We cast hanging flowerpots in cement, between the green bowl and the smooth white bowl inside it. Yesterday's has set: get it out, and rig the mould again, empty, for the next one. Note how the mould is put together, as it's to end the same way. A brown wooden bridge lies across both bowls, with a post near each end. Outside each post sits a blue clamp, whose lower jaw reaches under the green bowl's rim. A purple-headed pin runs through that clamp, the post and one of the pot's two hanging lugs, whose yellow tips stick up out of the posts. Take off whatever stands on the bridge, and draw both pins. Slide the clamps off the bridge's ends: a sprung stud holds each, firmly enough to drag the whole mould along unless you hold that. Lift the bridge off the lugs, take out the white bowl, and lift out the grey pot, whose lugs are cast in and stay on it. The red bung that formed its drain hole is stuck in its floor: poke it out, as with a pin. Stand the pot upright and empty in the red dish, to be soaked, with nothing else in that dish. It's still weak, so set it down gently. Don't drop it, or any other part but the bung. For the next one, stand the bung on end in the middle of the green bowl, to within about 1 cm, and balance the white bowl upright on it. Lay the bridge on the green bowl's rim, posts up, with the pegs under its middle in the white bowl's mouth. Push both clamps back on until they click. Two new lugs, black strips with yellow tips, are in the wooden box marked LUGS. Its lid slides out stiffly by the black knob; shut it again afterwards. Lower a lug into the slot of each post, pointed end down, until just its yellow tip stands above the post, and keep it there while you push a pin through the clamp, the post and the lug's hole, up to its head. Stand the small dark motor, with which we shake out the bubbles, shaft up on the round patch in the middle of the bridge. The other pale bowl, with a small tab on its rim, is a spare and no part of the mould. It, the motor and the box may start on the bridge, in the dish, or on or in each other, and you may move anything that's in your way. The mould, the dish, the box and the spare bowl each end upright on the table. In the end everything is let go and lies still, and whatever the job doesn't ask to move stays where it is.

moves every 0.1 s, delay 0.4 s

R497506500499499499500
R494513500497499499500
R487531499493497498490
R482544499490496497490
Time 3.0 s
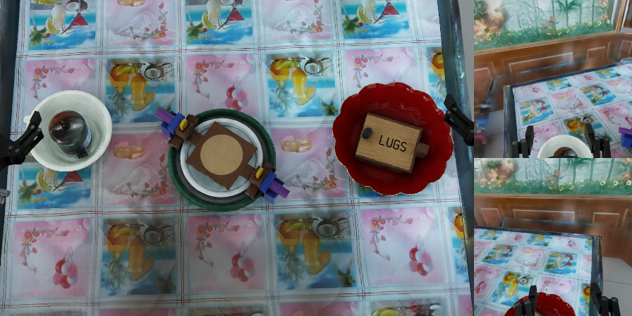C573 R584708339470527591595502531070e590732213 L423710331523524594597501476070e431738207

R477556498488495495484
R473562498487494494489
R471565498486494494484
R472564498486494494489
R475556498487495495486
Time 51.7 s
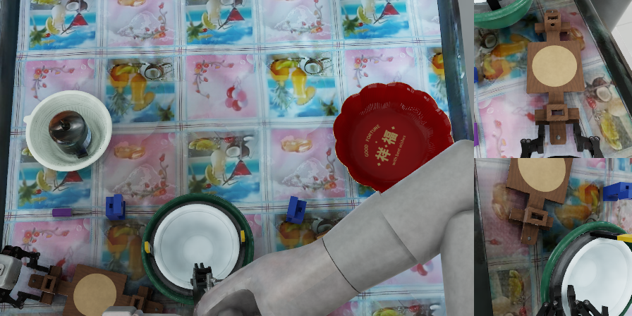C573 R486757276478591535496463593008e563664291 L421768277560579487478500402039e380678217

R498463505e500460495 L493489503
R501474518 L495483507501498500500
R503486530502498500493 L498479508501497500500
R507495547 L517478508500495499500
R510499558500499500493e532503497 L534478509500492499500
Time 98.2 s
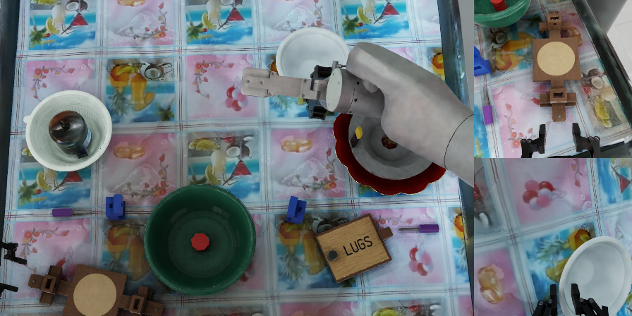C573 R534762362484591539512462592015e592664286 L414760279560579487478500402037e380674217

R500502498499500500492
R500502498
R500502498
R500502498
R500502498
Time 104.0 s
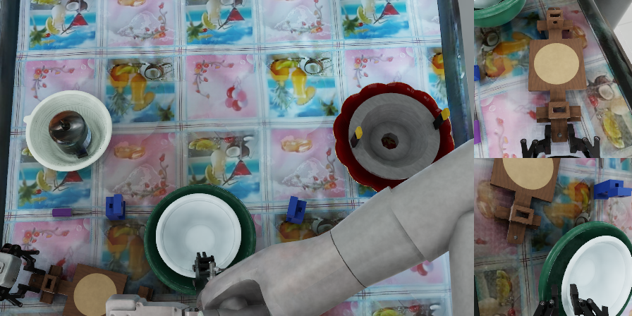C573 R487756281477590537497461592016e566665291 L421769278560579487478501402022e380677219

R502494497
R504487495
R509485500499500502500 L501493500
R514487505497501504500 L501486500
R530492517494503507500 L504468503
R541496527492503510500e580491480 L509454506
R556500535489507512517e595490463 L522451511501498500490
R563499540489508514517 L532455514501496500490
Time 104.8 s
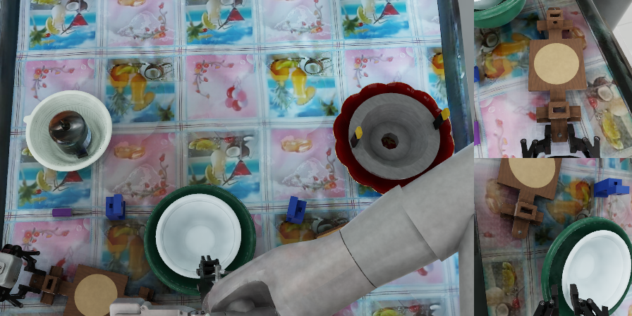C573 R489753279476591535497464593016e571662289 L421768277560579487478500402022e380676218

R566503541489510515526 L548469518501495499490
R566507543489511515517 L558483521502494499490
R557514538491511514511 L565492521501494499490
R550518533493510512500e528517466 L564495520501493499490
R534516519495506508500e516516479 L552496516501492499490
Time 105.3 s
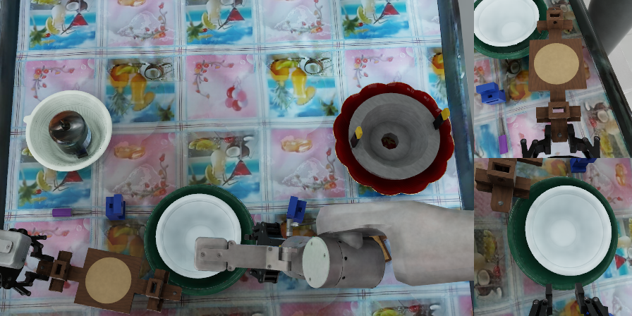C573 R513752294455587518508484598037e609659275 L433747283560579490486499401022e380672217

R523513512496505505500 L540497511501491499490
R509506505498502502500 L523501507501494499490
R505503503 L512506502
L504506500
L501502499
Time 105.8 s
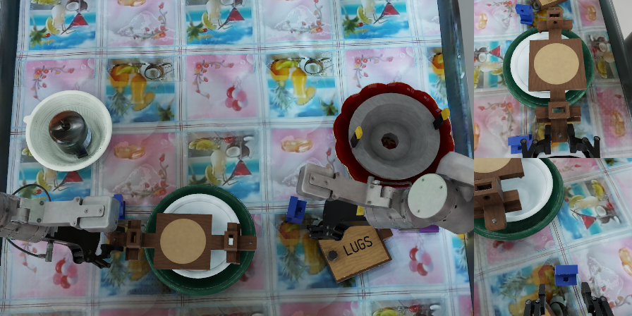C573 R532757307441579513521499598047e625662259 L459746292561579500501500400022e381679224

hold
hold
R497507501 L500503500
R492512502 L499507500500499500490
R487517502 L499512500
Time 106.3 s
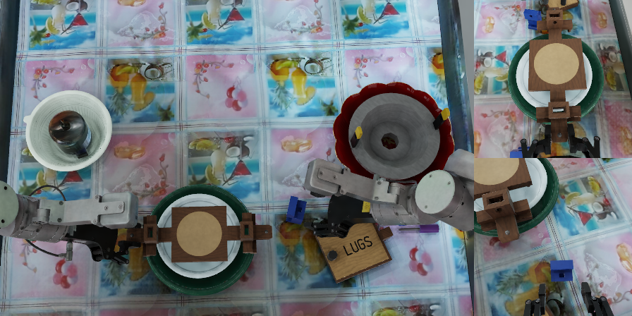C573 R533758308440579513522500598047e626663259 L463748293561579503504500400022e382681226

R485519502 L499513499
R488515501 L500511499
R491510500 L500508500
R496504500 L501504500
R498501500
R499500500500501501460
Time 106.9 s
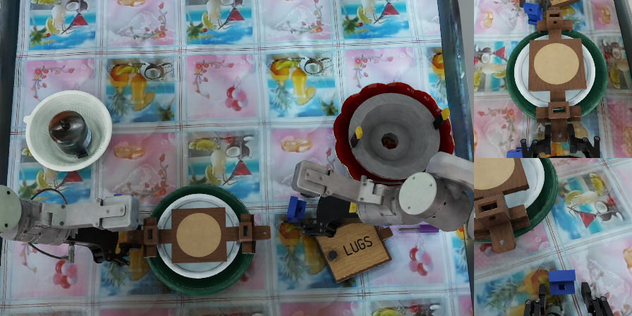C573 R529765309441579513522500598047e622666264 L463753293561579503505501400022e382682225

R499500500500501501460
R499500500500500500465
R499500500500500500469
R499500500500500500469
R500500500500500500469
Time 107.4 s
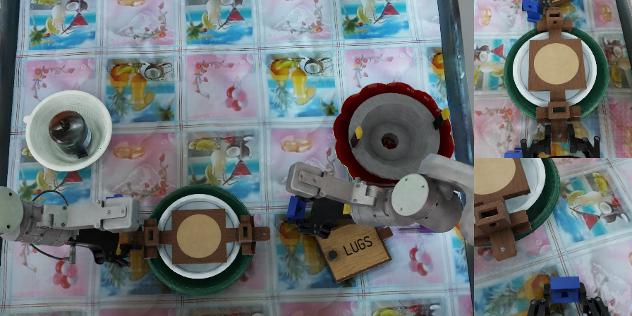C573 R528767309440579514523500597032e621667265 L463754293561579503505500400022e382682226

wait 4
R499492500
R499484499
R495476489501492500490
R493474479501485500490
R491477475501483501490
R490480476501483501490
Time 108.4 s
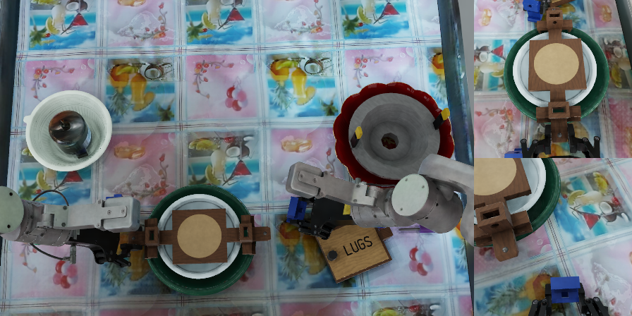C573 R528765308441579513523501597032e621666265 L463754293561579503505500400022e382682226

R488490485500490500490
R487499495501496500490e495505506
R492501498e497507504
R497501498
hold
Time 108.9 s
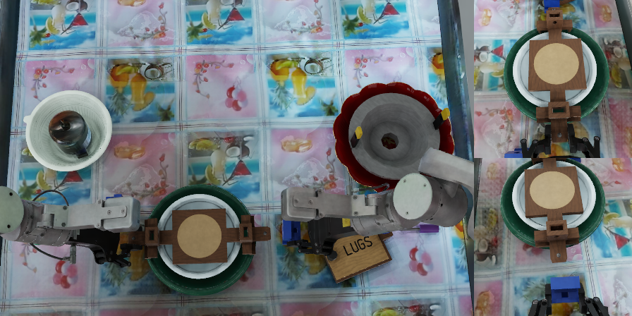C573 R524755298439579499498501600032e622662263 L463754293561579503505500400022e382682226

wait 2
R493500501
R487500501
R481500500
R479500500
R483500499
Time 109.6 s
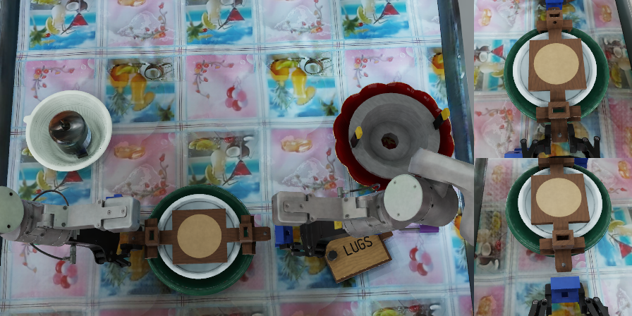C573 R521755297439579498496500600032e621663265 L463754293561579503505500400022e382682226

R487501499
R494501499
R498501499
hold
hold
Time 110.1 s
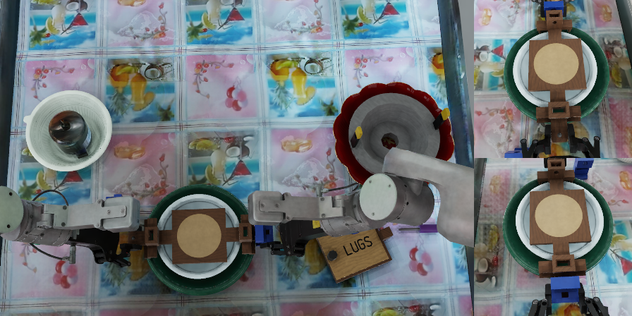C573 R513755297439579498496500600032e617664270 L463754293561579503505500400022e382682226

hold
hold
L500499500500500500518
L500499500500500500518
L500500500500500500516
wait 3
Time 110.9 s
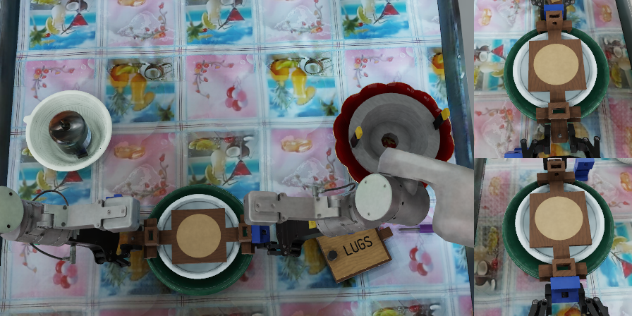C573 R512755297439579498496500600032e616664271 L463754293561579503505500400035e382682226

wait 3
L495495500
L491490500
L485485504
L482484506
L476498518501500500500
L473512528501501500500
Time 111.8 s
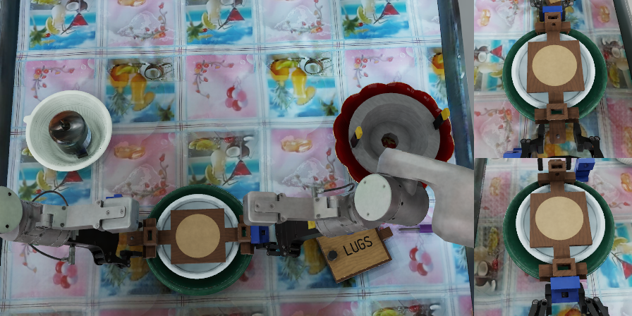C573 R512755297439579498496500600032e616664271 L462753293561579502504500400039e382682226

L473520533500501500507
L474521534499501500507
L481515526499501500506
L488509517
L494504508
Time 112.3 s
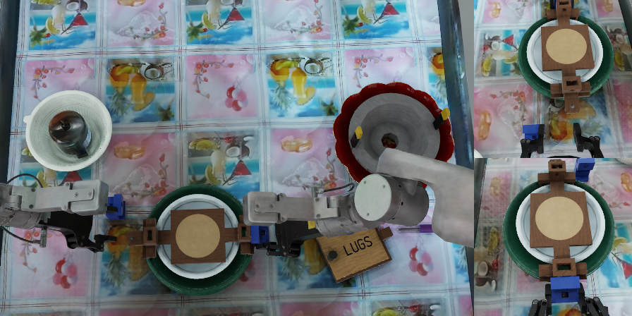C573 R512755297439579498496500600032e616664271 L450753301562579501502500400041e383683228

L497501503
hold
hold
L503505500500499500500
L506509500501498501500
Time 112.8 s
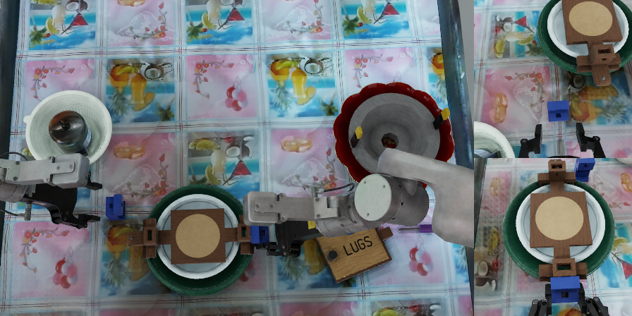C573 R512755297439579498496500600032e616664271 L444758309562579500501500400047e385687234

L512516498500497501500
L517521497
L514518496
L510512497
L504506499
L501503499
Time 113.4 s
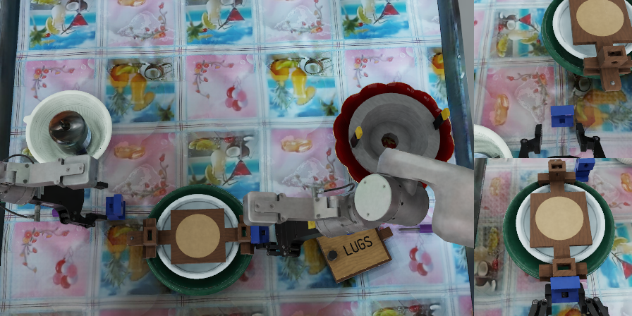C573 R512755297439579498496500600032e616664271 L447762310561579503504501400047e386688234

L499502499500499500460
L499502499500499500460
L499501499499500500465
L499500499499500500468
L499500500500500500468
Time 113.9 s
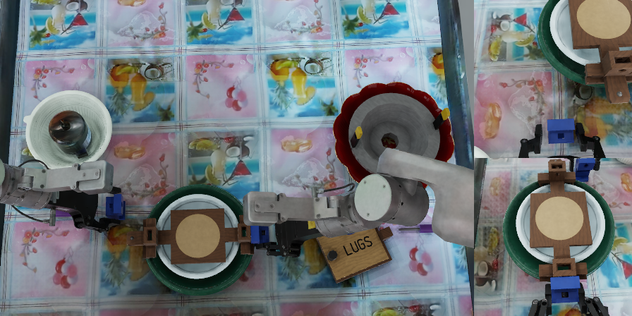C573 R512755297439579498496500600032e616664271 L451766309561579503504501400041e387691235

L499501500500500500468
hold
hold
hold
hold
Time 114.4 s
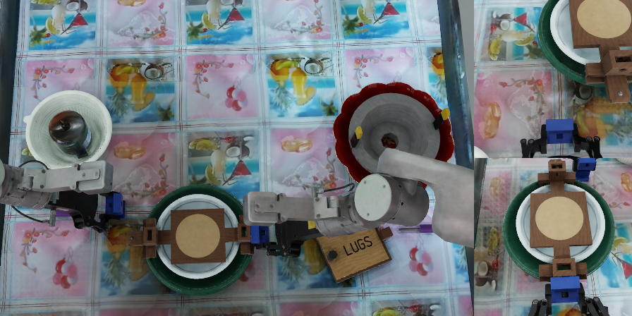C573 R512755297439579498496500600032e616664271 L451766309562579503504500400032e387691235

L500493499
L500485499
L499476485
L499473471
L498477463500499501490
L500481462
L505492475
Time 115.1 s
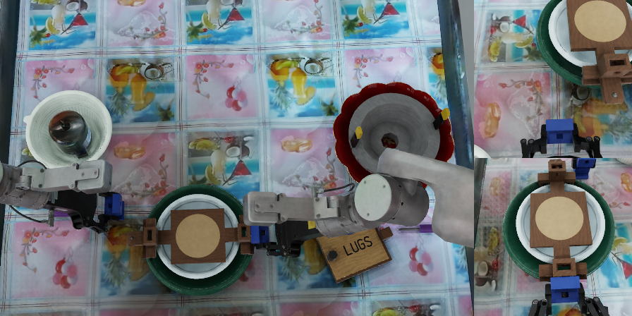C573 R512755297439579498496500600032e616664271 L451762307562579502504499400032e386689234

L509501489
L508502496
L504501498
hold
hold
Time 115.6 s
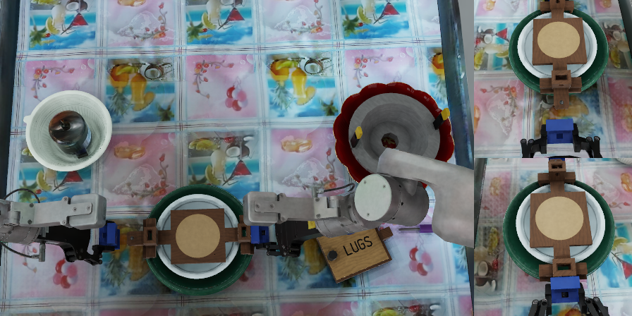C573 R512755297439579498496500600032e616664271 L452754294561579503505500400032e381679222

hold
L507500499
L513499500
L520499499
L522499501
L519498500
L517499497
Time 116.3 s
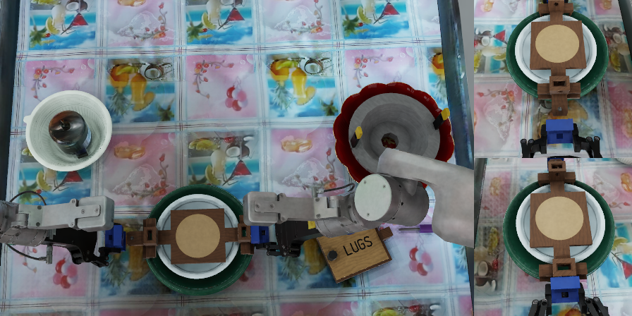C573 R512755297439579498496500600032e616664271 L455755293561579503506499400032e381680223

L506500499
L503500499
hold
hold
hold
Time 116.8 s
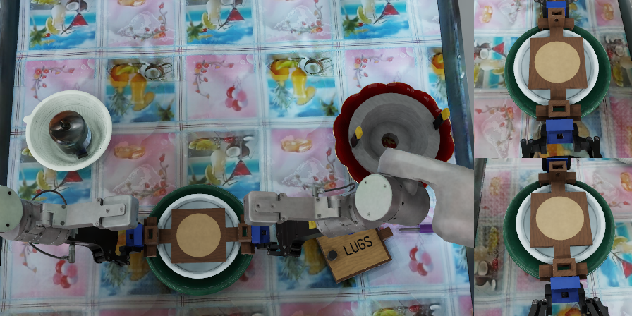C573 R512755297439579498496500600032e616664271 L463755294561579503505500400032e382683226

hold
R500500500500500500517 L501499500500501500516
R500500500500500500517 L501499500500501500516
R500500500500500500515 L501500500500500500514
hold
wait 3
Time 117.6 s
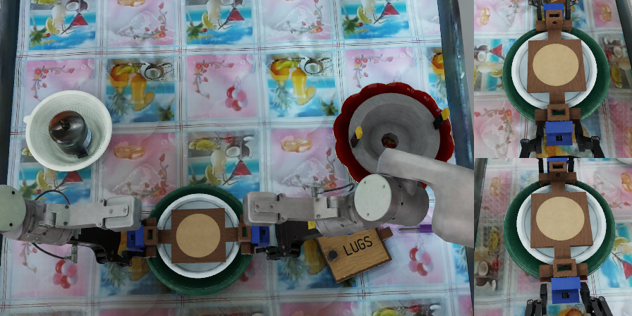C573 R512755297439579498496500600046e616664271 L463754293561579502504500400045e382683226

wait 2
R505493500 L495494500
R510487500 L491489500
R520484508500502501500 L490482503501503501500
R528484515501505502500 L492479504501505502500
R542488530501510504492 L505478511502514506500
R551492539501514506492 L517479514502522509500
R554496543501515505488e520508468 L531475518504528509500
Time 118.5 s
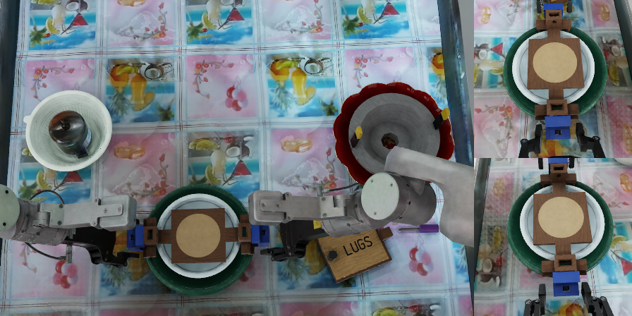C573 R514752297438579497496501600048e618663268 L461752293561579501504499400047e382682227

R550496538500514505492e516509474 L532475519505530511500
R535498526500510504494 L532478517507532512500
R523500516500507502500 L530482514509533514500e542435560
R509500506 L532486511511533513500
R504500502 L534490507511532511500
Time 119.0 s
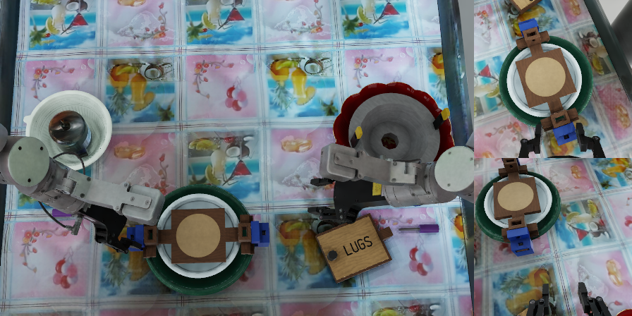C573 R535747312432573510514500599037e628662255 L467743296547587484470499405047e389682244

L537494502511532509495
L538496500511532508495
L539498498512532506493e548474520
L540499498513532505500e547475515
L538500497513533504495
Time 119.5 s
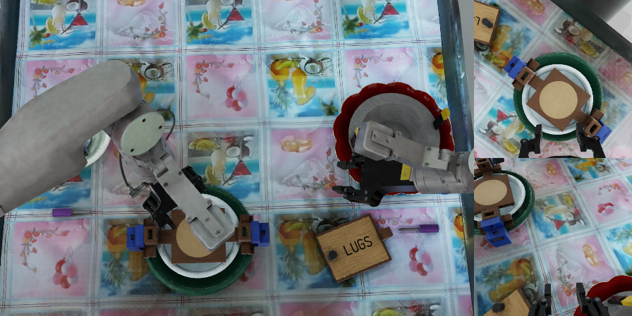C573 R543747318431571515522500598033e630664251 L485736300517596479422500437046e409659270

L539502495513533503500
L538504493513532500495
L538505491513532498500e531481500
L534509490512532497500e526483499
L529512491513532498500
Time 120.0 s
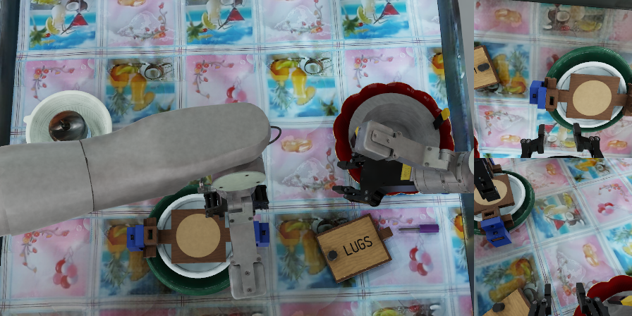C573 R543747318431571515522500598033e630664251 L504736300500600498400500490038e431649279

L527518487511531496500
L526523483509532494500
L521529480508532493500
L519532479507531492500e491534508
L515531480505527493500e488535506
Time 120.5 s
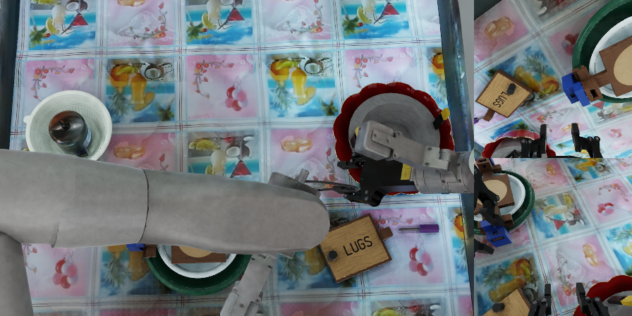C573 R543747318431571515522500598033e630664251 L523740298511597520412500547034e443645281

L513529481503523492500
L508520487501516495500
L503514492500509498500
L502505499501504499500
L500503500
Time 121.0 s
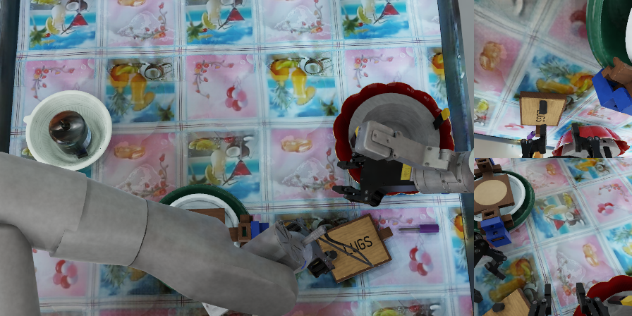C573 R543747318431571515522500598033e630664251 L535753290537590523450499587034e441656284

hold
hold
hold
hold
L505506502
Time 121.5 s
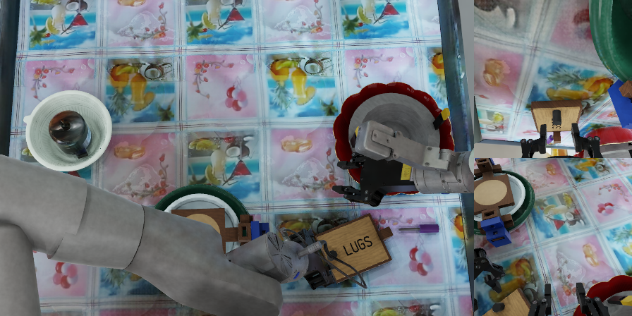C573 R543747318431571515522500598033e630664251 L537758287543588519461499592034e441661284

L511511503
L513517503
L513520503
L508517502e505521501
L505511501e500519500
L503505500
hold
L500500501500500500465
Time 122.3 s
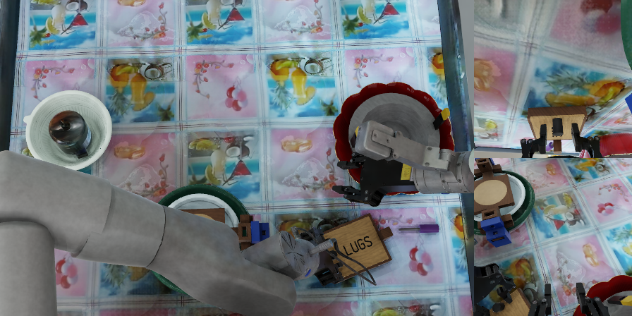C573 R543747318431571515522500598033e630664251 L542765289543588519462499592034e445666285

L499500500500500500466
L499500500500500500478
L499500500500500500487
L499500500500500500486
L499500500499500500486
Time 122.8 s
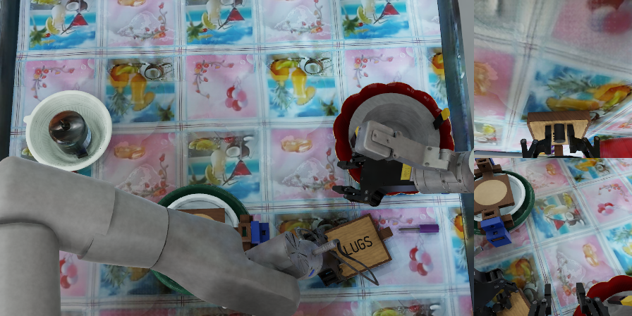C573 R543747318431571515522500598033e630664251 L543766289543588519462499592018e446670285

hold
hold
hold
hold
L500494500
L500488500500499500490
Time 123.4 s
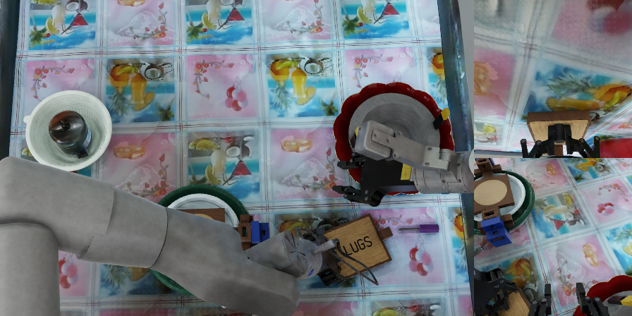C573 R543747318431571515522500598033e630664251 L543766289544588518462500592014e445670285

L503487501501490500490
L505489502501481499490
R503502498500502499500 L509496497500479498490e508526499
R507504495500505499500 L509501495500479499490e511532498
R516508488500512498500 L508507493499488499490
R524513481499518498500 L507509495499497499490
R532517473497524498500 L502508501
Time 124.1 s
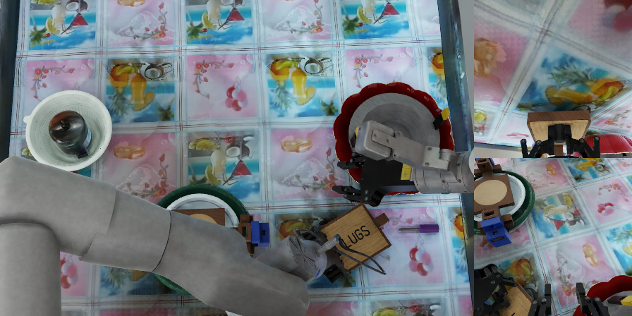C573 R543747318431571516523500597033e631664250 L542763291538588527444499583014e446671285

R537520469496528497500 L501506500e498513498
R533519470497526497500 L502503500e497513498
R527516474497521498500
R518511481497514499500
R512507488498509499500
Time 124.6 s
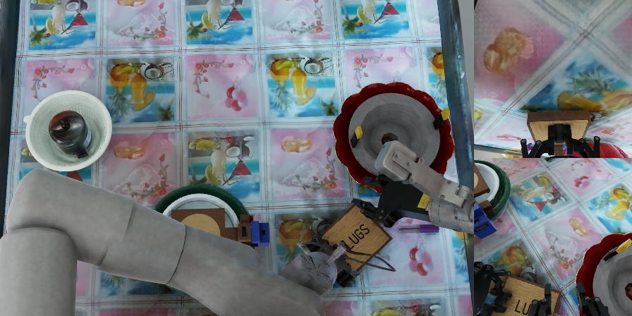C573 R555752312442574535551499586033e636664236 L544766290535588532433499574014e449680285

R505503494499504500500
R501502496 Le497505499
R499501498 Le497505499
hold
hold
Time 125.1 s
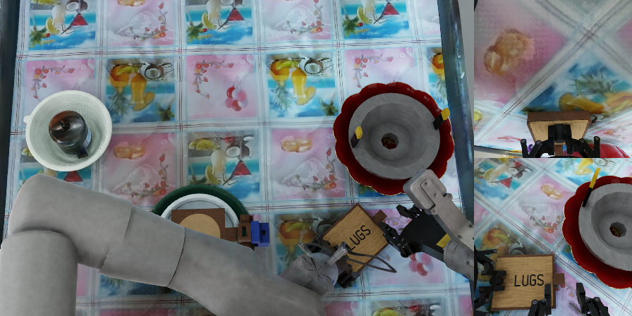C573 R566758304457577547574500568033e638664222 L545766290535588532433500574014e449683284

hold
R495508502
R492515506
R490518507
R490518508
R492514506
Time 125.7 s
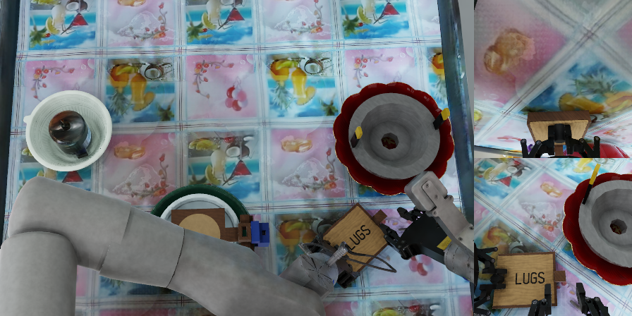C573 R566758303457577548574500567033e638664223 L545766290535588532433500574014e448684284

R495509504
R498504502
R499502500
R500501500500500499467
R500501500500500499467
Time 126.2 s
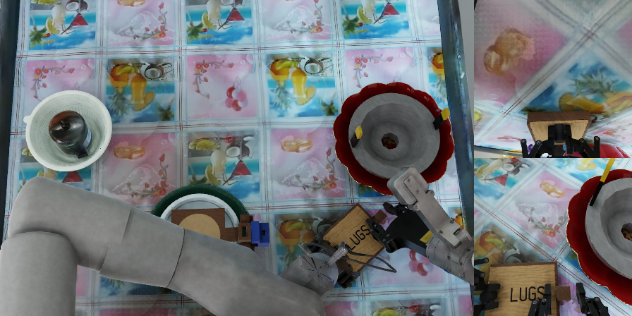C573 R562765307456577547574500567033e637666233 L545766290535588532433500574014e448684284

R499500500500500500480
R499500500500500500484
R500500500500500500484
R500500500500500500484
hold
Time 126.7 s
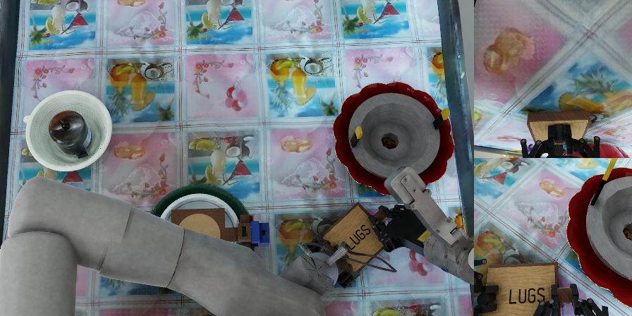C573 R561766307457577547574500567017e636666234 L545766290535588532433500574014e448685284

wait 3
Le495514496
Le491528492
Le490534489
Le491534487
Le493534485
Le494533483
Le496533482
Le498532480
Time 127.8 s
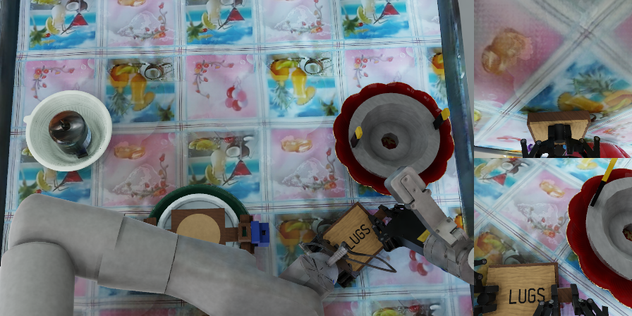C573 R561766308457577548574500567017e636666234 L545766290535588532433499574014e445696280

Le499531478
Le501530477
Le503529476
Le504526476
hold
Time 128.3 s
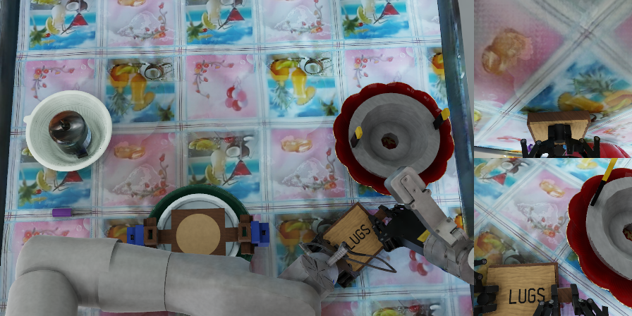C573 R561766307457577548574500567017e636666234 L545766290535588532433499575014e444711271

hold
hold
hold
hold
L495500496
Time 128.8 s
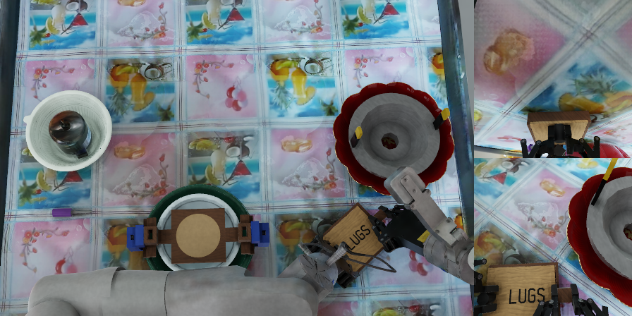C573 R561766307457577547574500567017e636666234 L545766290535588532433500574014e445721263

L490500492
L482500484e479490506
L476500479e473487507
L473500477
L473500477
L476501479e476491500
L479501481e478487503
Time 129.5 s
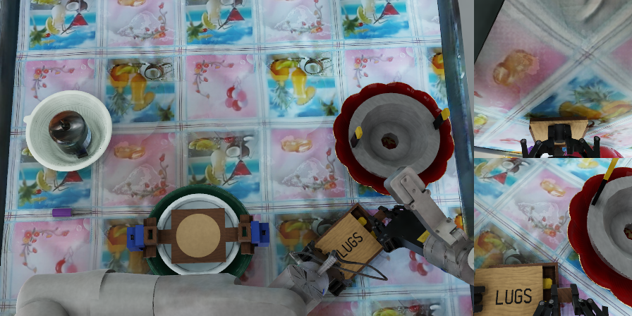C573 R561766307457577547574500567017e636666234 L540766285535588532432500573014e440720262

L484500487
L489500491
L494501495
L497501497e498493505
L498501498e499493506
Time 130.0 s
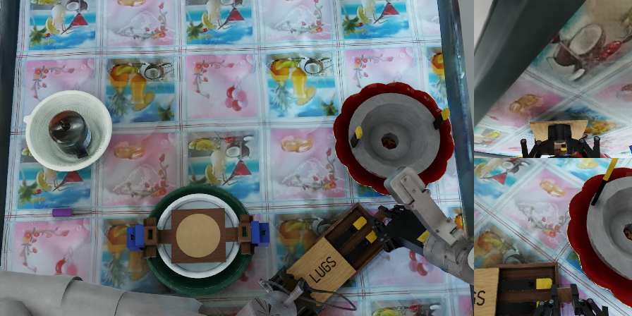C573 R561766307457577547574500567017e636666234 L529766275535588532432500574014e429716262

L498501498
L498501498
L498501498
L498501498
L498501498
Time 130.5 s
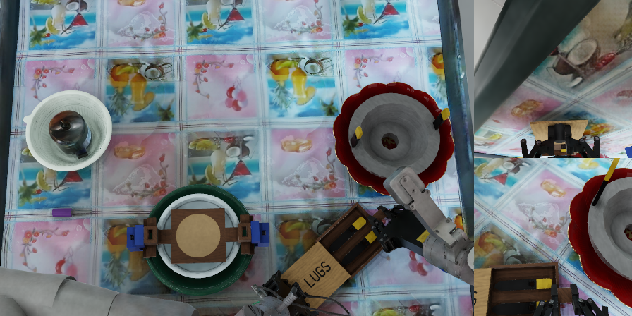C573 R561766307457577547574500567017e636666234 L528766274535588532432500574014e427715263

L499501498
L499501498
L499501498
L499501498
L499501498
L499501498
L499501498
R501500500500500500516 L499501498
R501500500500500500516 L499501498
R500500500500500500513 L499501498
R497499499
R496499498
R496499498
R496499498
R496499498
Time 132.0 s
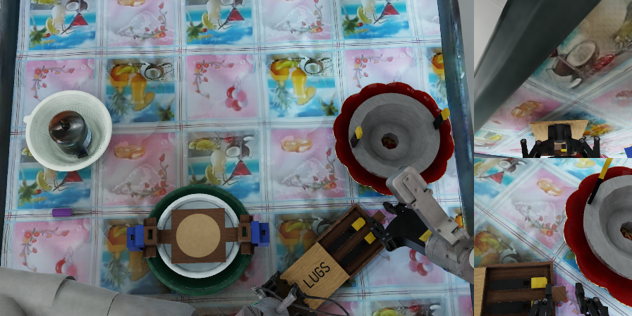C573 R562766308458577548575500567031e636666234 L527766274535588532433500574014e427714263

R496499498
R499494495
R503489492
R505485493500495500500
R504484493500491500500
R500486495500481498500
R496488495499471497500
R495490498499468497500
R493491499499467497500
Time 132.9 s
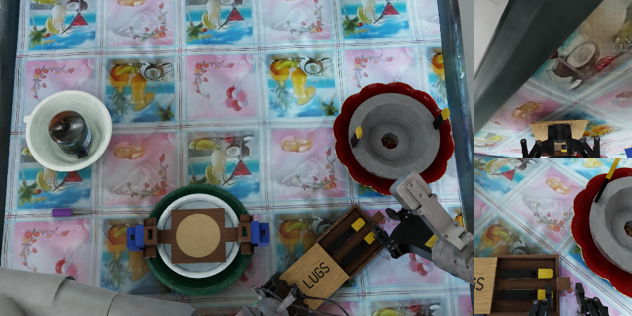C573 R563763304455578544570501571031e637665230 L527767274535588532433500574014e427714263

R491494498500466496494
R490496498501466496494
R489500496501466496493
R490503496501465496500e486508537
R491506496501465496500e484510538
